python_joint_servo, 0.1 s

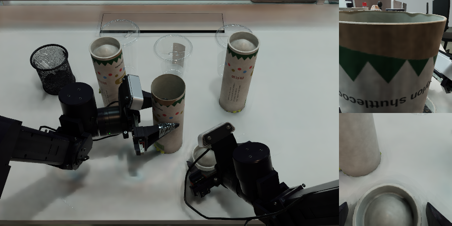R joints 32 108 38 40 0 -1, 382 -64 19, 72 46 -52, 54 -84 0, 83. L joints -17 125 62 57 61 6, 427 18 116, 21 -98 -5, -98 -21 0, 65. Camera -4 9 702, 59 1 -81, 1 -100 -1
right.servo_j([0.550, 1.885, 0.666, 0.697, 0.004, -0.024])
right.gripper.move(0.083)
left.servo_j([-0.299, 2.173, 1.085, 0.990, 1.063, 0.112])
left.gripper.move(0.065)

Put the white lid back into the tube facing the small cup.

right.gripper.move(0.043)
left.gripper.move(0.024)
